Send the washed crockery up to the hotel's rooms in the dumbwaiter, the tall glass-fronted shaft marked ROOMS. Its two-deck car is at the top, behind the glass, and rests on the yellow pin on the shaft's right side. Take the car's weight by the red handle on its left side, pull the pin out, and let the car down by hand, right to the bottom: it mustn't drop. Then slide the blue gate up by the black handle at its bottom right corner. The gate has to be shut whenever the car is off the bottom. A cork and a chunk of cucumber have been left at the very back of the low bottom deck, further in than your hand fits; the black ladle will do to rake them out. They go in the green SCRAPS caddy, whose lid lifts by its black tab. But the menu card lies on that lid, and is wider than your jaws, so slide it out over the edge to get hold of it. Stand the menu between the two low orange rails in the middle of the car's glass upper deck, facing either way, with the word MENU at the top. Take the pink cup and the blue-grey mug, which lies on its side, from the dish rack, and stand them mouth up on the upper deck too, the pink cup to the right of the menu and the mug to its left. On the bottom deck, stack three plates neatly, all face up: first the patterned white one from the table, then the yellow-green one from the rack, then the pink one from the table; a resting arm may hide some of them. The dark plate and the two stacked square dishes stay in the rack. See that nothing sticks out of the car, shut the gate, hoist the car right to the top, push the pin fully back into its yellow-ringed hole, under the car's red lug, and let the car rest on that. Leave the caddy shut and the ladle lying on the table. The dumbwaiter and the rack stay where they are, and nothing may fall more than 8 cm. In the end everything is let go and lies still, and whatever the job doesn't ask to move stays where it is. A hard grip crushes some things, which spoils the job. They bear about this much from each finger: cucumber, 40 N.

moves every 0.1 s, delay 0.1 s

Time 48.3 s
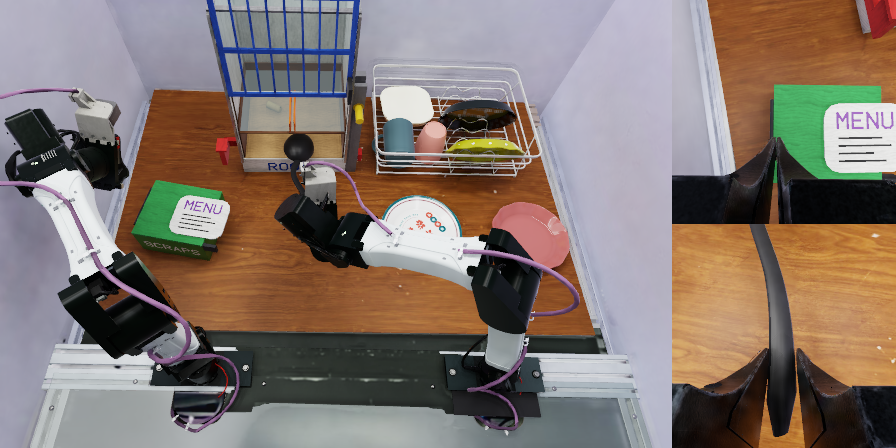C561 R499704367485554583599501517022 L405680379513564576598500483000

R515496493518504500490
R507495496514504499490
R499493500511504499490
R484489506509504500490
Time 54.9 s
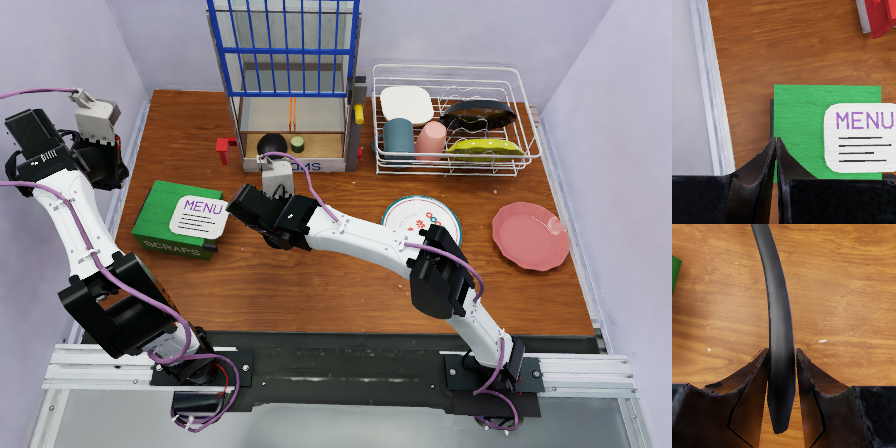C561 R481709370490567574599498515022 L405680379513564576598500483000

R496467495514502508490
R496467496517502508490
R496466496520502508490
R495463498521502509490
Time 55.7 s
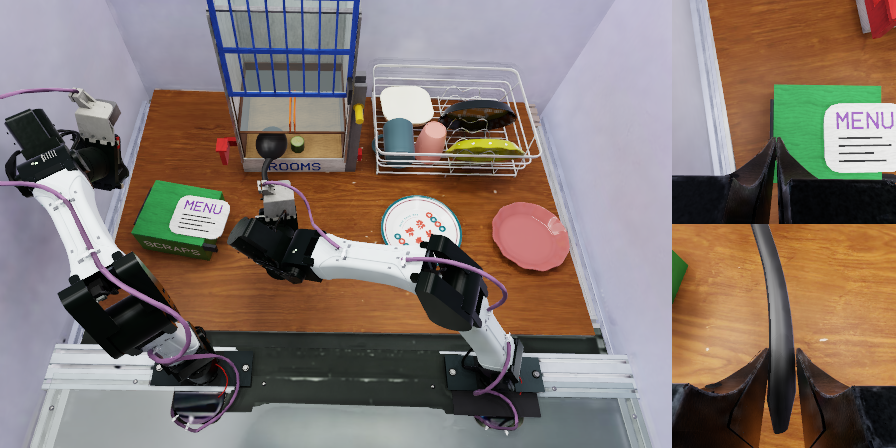C561 R482710365489550586599497514022 L405680379513564576598500483000

R510474480510503501490
R507468467505501502490
R506465456502500502490
R507460444496493501490
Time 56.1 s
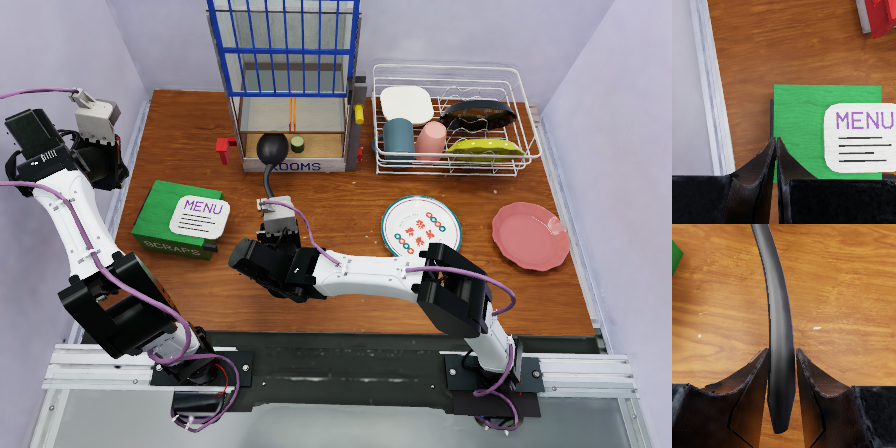C561 R483710356489545588599494516022 L405680379513564576598500483000

R507457438491487499490
R517442442487476498490
R526431447483466498490
R523418455484455503490
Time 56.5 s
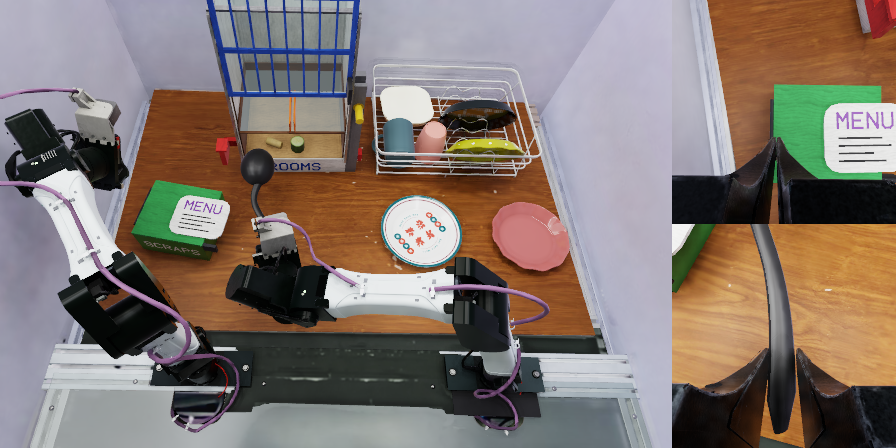C561 R484698339474554580594496533022 L405680379513564576598500483000

R513408460487447508490
R490428471495442512490
R472453479502439513490
R451492488510439513490
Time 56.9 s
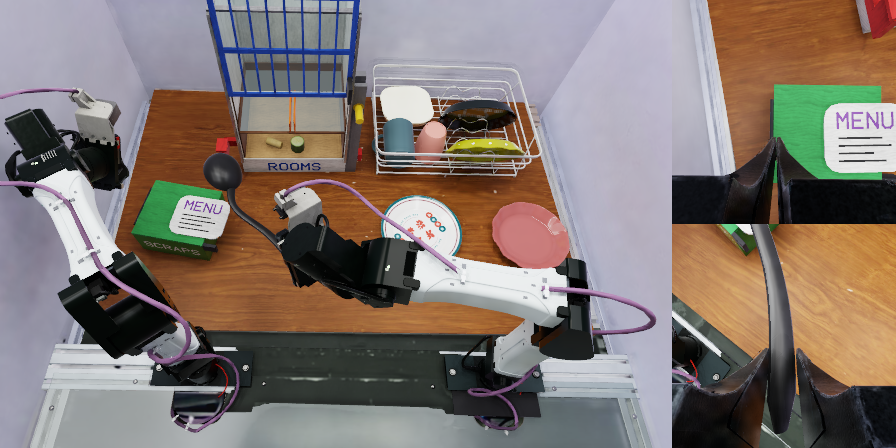C561 R488674332441557558575511565022 L405680379513564576598500483000

R438515494515440514490
R434530498519445516490
R434536501522451519490
R446539500520461518490
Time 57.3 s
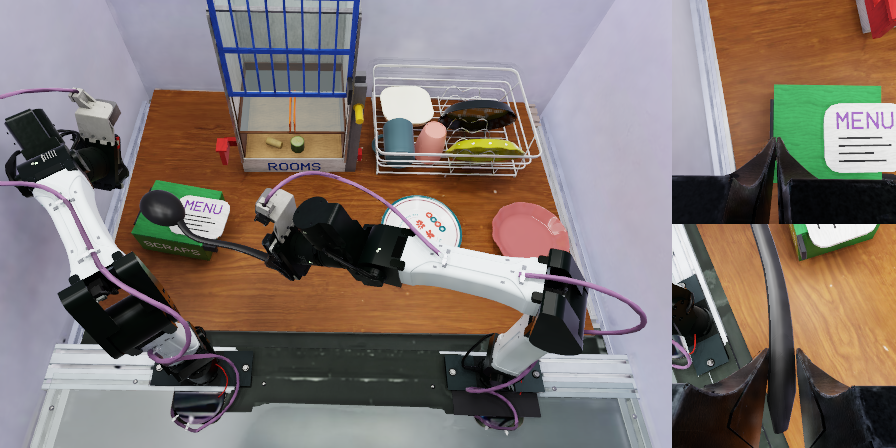C561 R475689335417551524532509594022 L405680379513564576598500483000

R456535500517469518490
R467525498514478517490
R475520498511485516490
R482518498508490514490
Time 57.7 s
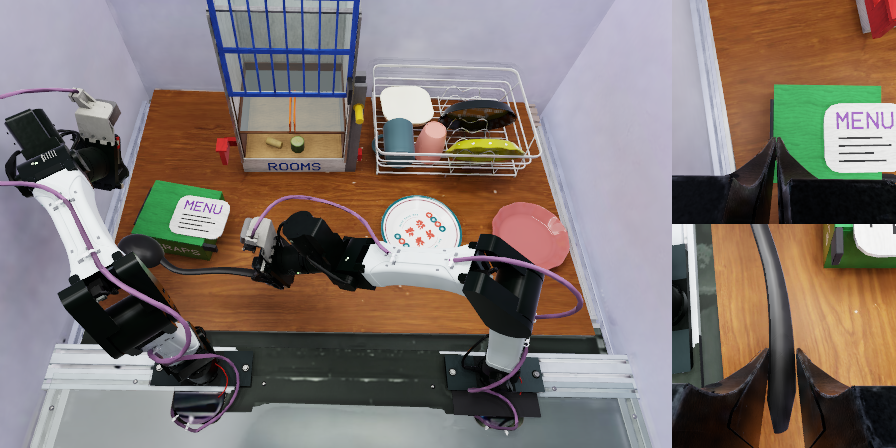C561 R468708335412546510513503599022 L405680379513564576598500483000

R485519498506492512490
R487519498505493510490
R489520498505494509490
R490518497504494508490
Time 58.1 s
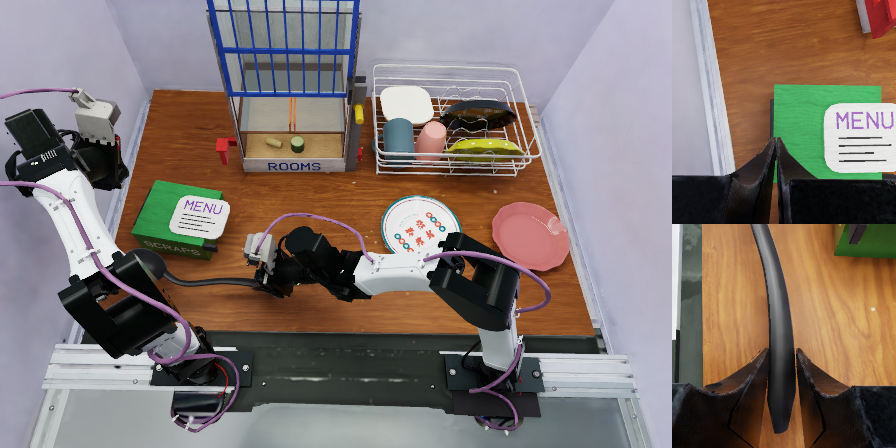C561 R467720335410544509510501599022 L405680379513564576598500483000

R491517497503494508490
R491512497503494507490
R492508496503494506490
R493500497503495506490
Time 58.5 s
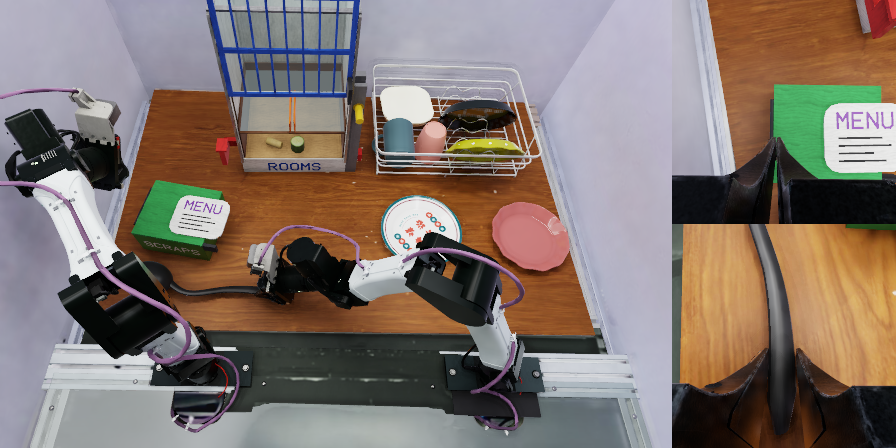C561 R467730335410543508510501600022 L405680379513564576598500483000

R495498496502495505490
R496498495501495503490
R496498495501495503490
R496498496501495503490
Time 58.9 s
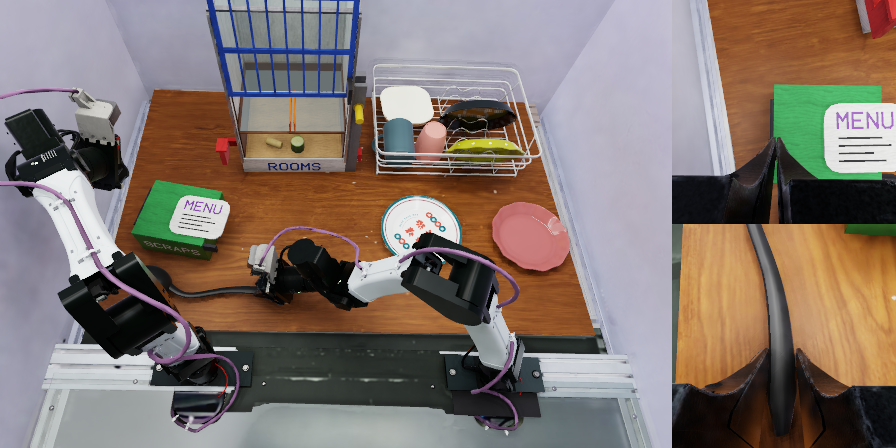C561 R467730335409541508509500600021 L405680379513564576598500483000

R496498495501495503490
R497498496501496502490
R498498497501497502490
R499498498
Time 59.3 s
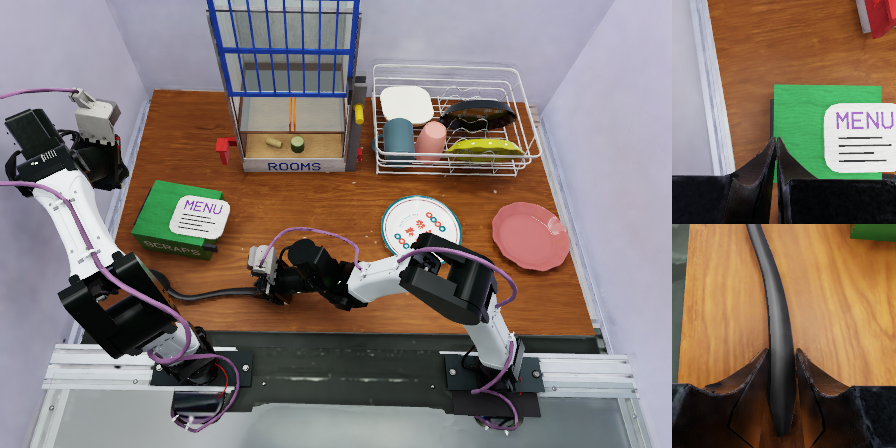C561 R466730334408539506506500600021 L405680379513564576598500483000

R499498499
hold
hold
hold
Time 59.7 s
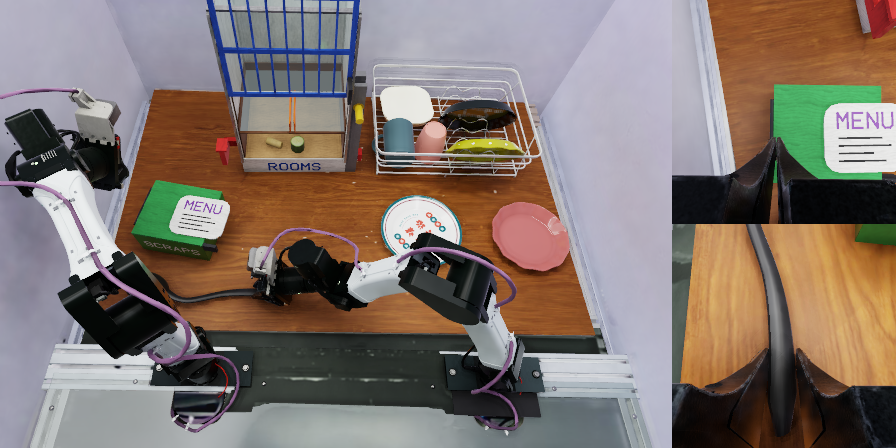C561 R466730334408539505505500600021 L405680379513564576598500483000

R499498501
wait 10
R500499501500500500525
R500499501500500500525
R500499501500500500523
hold
hold
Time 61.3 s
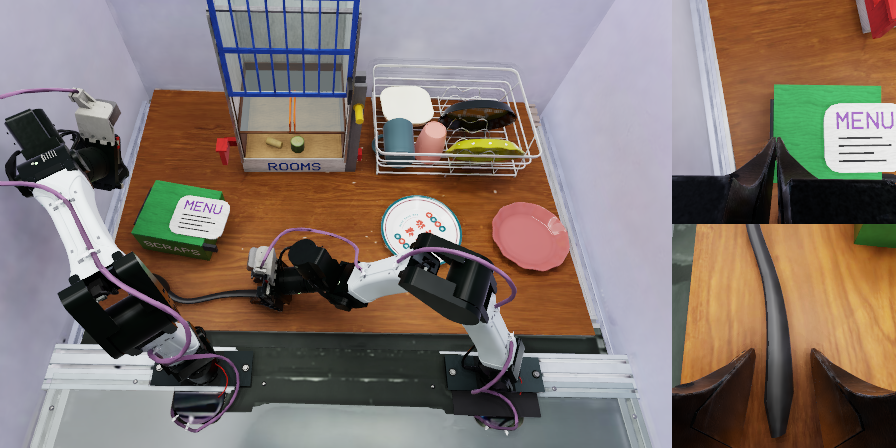C561 R466729334408538505505499600045 L405680379513564576598500483000

hold
hold
R499489498485505503500
R498476495471510508500
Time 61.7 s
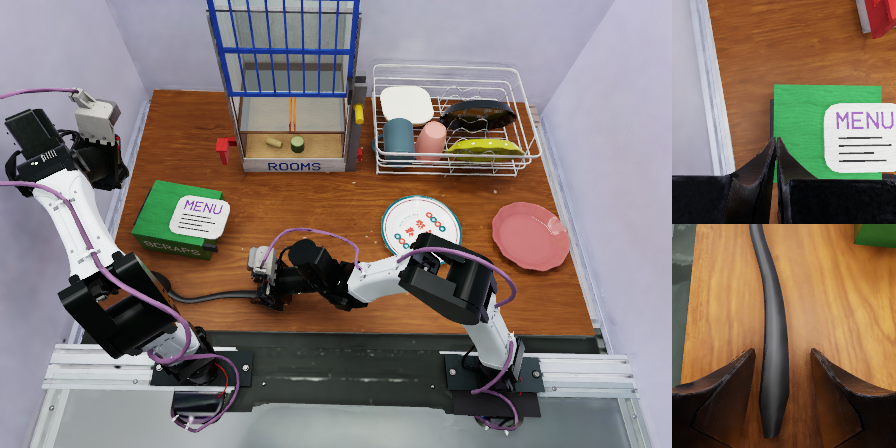C561 R466729334408538505505500600045 L405680379513564576598500483000

R497461498457514513500
R497445501450516518500
R498442513446515521500
R500443522444515523500
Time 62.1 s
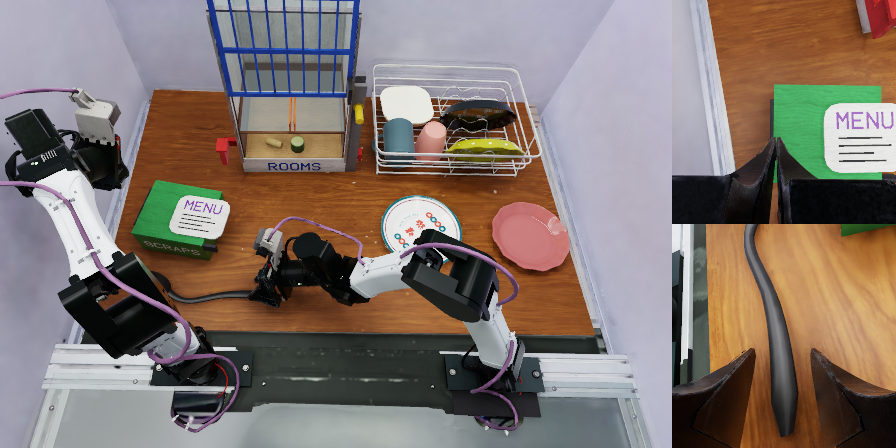C561 R465724336406533507519534592045 L405680379513564576598500483000

R502455533441513523500
R502464540440511522500
R501476545440509521500
R500486547439507519500
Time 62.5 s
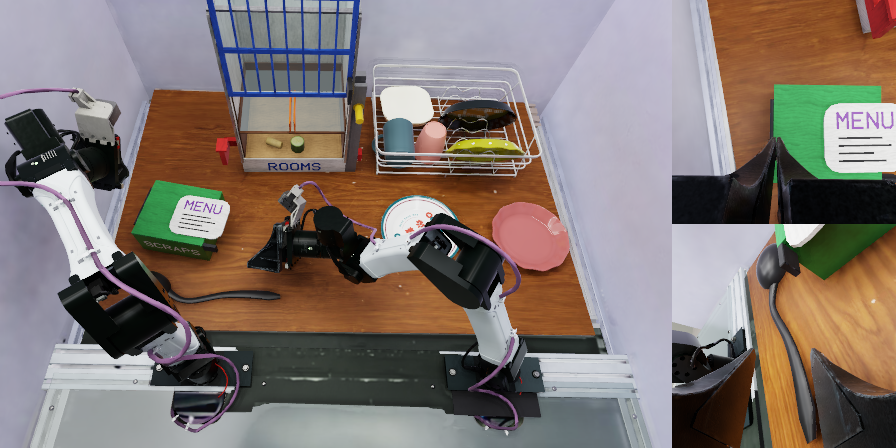C561 R467712349402517513521579558045 L405680379513564576598500483000

R492492546446505517500
R484494546454504516500
R475491529470501513500
R471491513481498510500
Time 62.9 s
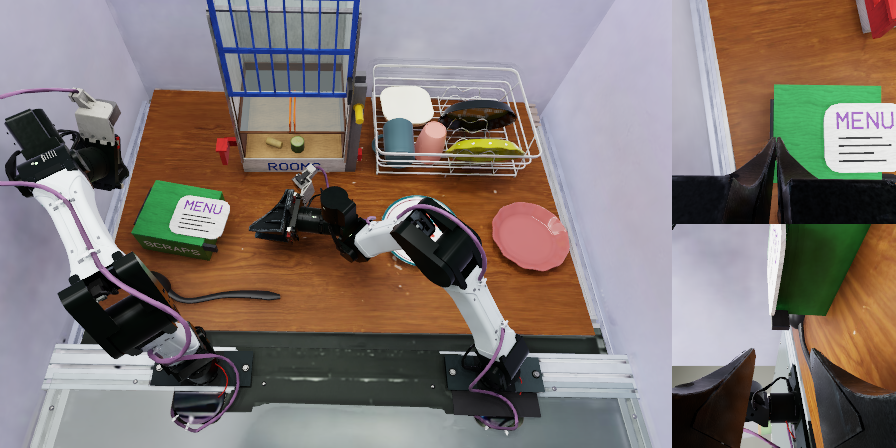C561 R464713369402508518509599508045 L405680379513564576598500483000

R479492500490497506500
R486493496495497504500
R492498492496497502500
R494501492497497501500
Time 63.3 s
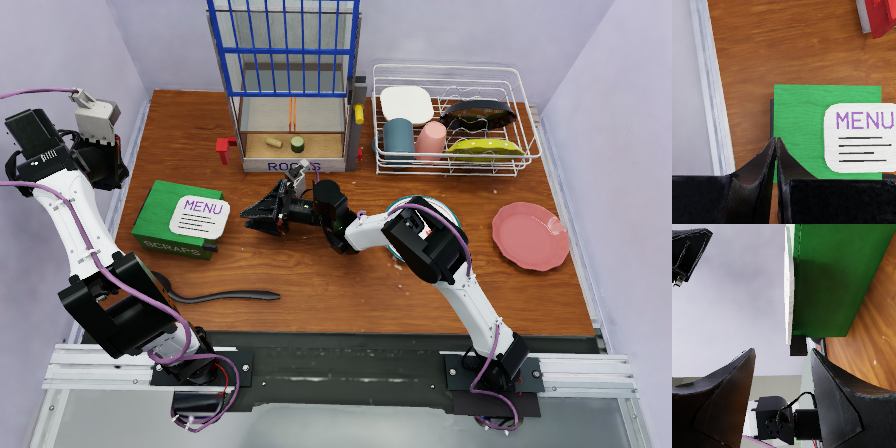C561 R461710371402504518504600502045 L405680379513564576598500483000

R495501493498498501500
R494502492
R495502493
R496501495
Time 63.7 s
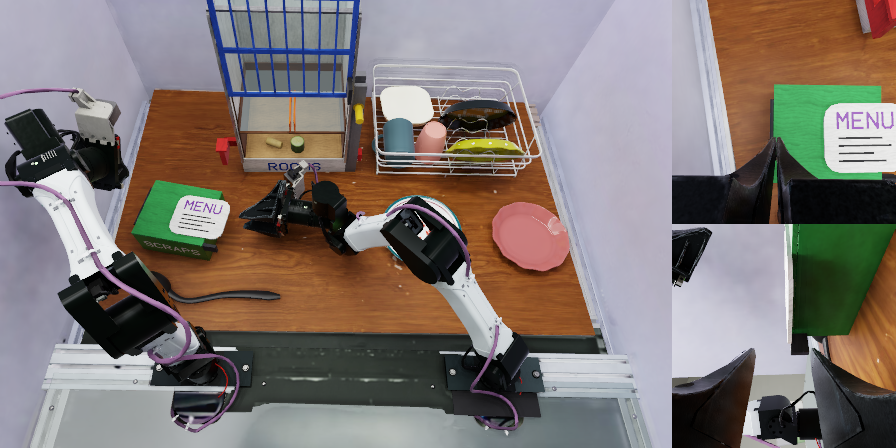C561 R460711370402504517504600500045 L405680379513564576598500483000

R499499498
R500498501
R501498502
R501498502
